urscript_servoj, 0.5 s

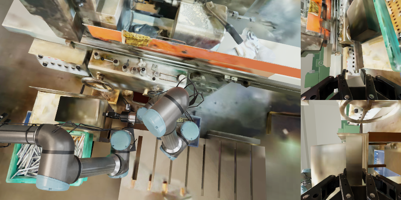R joints 127 -66 142 -70 51 87, 188 313 44, 23 97 -8, -3 -8 -100, 43. L joints 170 -61 70 -72 -143 28, 192 795 278, 74 -41 -53, -50 19 -84, 45. Camera -51 117 1288, 24 -10 -97, -13 -99 7
servoj([2.2246, -1.1507, 2.4704, -1.2148, 0.8828, 1.5104]) # right
rq_move(129) # right
servoj([2.9618, -1.0593, 1.2260, -1.2645, -2.5029, 0.4900]) # left
rq_move(125) # left

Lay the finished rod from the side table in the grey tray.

servoj([2.2265, -1.1970, 2.4594, -1.1312, 0.8862, 1.4927]) # right
rq_move(248) # right
rq_move(126) # left
